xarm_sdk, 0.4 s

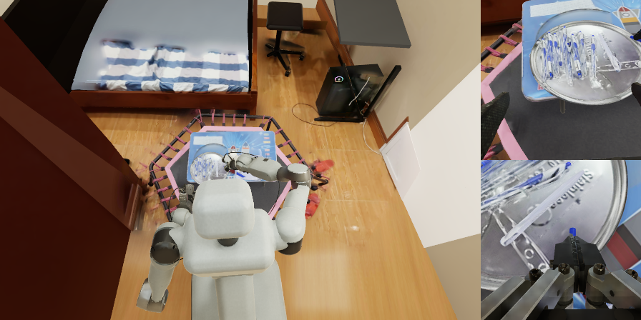R 580 27 46, 35 37 -86, 71 -70 -1, 4. L 424 211 143, 81 -10 -57, -13 -99 -1, 100. Camera -175 -33 1535, 47 -3 -88, -6 -100 0
right.set_servo_cartesian([580.3, 27.2, 45.6, -179.3, -31.0, 45.1])
right.set_gripper_position(34)
left.set_servo_cartesian([424.5, 210.7, 143.4, -178.9, -55.0, -8.6])
left.set_gripper_position(850)

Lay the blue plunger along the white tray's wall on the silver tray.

right.set_servo_cartesian([598.8, 54.0, 38.0, -179.5, -28.5, 35.6])
right.set_gripper_position(17)
